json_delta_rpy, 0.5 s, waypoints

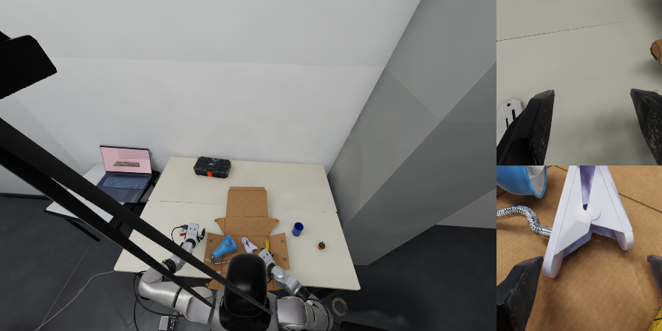R 253 -39 26, 63 63 -45, 69 -72 -4, 82. L 351 273 86, 89 -5 -45, -10 -99 -10, 58. Camera -79 -15 1034, 69 4 -72, 5 -100 0

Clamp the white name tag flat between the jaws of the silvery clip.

{"right": {"position": {"x": 0.1, "y": 0.0, "z": 0.1}, "rotation": {"roll": 0.1, "pitch": 0.0, "yaw": 0.1}, "grip": 1.00}, "left": {"position": {"x": -26.5, "y": 91.2, "z": -27.2}, "rotation": {"roll": -5.7, "pitch": 1.2, "yaw": 20.3}, "grip": 0.70}}
